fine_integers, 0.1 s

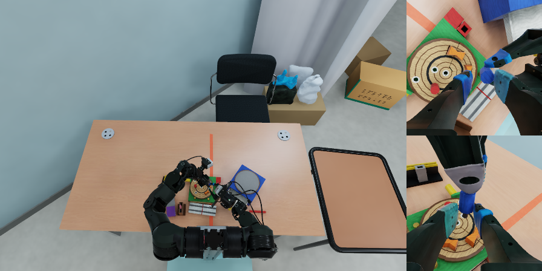R 302 0 136, 66 72 -21, 75 -64 15, 15. L 322 18 162, 0 -51 -86, -74 -58 34, 22. Camera -84 30 1320, 51 1 -86, 1 -100 0
30222,-25,13585,-19080,-10184,-16462,1457,32207,1826,16209,24084,-10662,2990,2155

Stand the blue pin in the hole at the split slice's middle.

30238,28,13715,-19062,-10192,-16465,0,31885,1525,15458,24102,-10694,2627,2200
